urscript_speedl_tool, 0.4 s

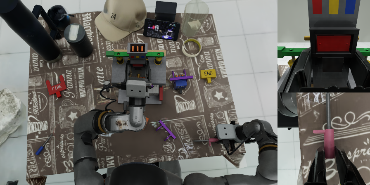R 283 836 50, -48 87 -15, -1 16 99, 14. L -13 571 257, 2 -14 99, 100 -1 -2, 44. Camera 873, -2 96 27, 100 2 0

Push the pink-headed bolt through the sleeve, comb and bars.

speedl(in_tool([0.000, 0.000, 0.000, 0.00, 0.00, 0.00]), a=5) # right
rq_move(255) # right
speedl(in_tool([-0.025, 0.001, -0.001, 0.00, -0.01, 0.00]), a=5) # left
rq_move(255) # left
